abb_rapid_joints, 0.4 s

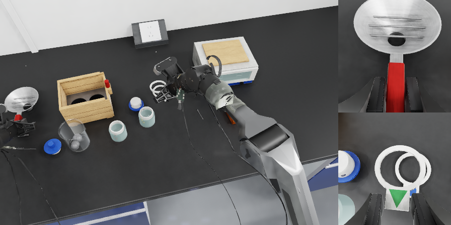R joints 16 139 -123 14 46 -18, 574 -85 79, 50 32 -81, 51 -86 -3, 25. L joints 17 131 -92 -69 18 82, 582 417 46, 78 -6 -62, -7 -100 0, 16. Camera 18 34 778, 55 -13 -82, -23 -97 0
T_ROB_R: MoveAbsJ [16.1,138.7,-123.0,14.3,45.7,-18.5], vmax, fine, tool0;
T_ROB_R: g_MoveTo 25.4;
T_ROB_L: MoveAbsJ [17.1,131.3,-91.5,-69.3,18.3,82.0], vmax, fine, tool0;
T_ROB_L: g_MoveTo 16.1;

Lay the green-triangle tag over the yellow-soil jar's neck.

T_ROB_R: MoveAbsJ [28.9,131.5,-117.3,-13.5,48.9,27.3], vmax, fine, tool0;
T_ROB_R: g_MoveTo 12.7;
T_ROB_L: g_MoveTo 0.0;
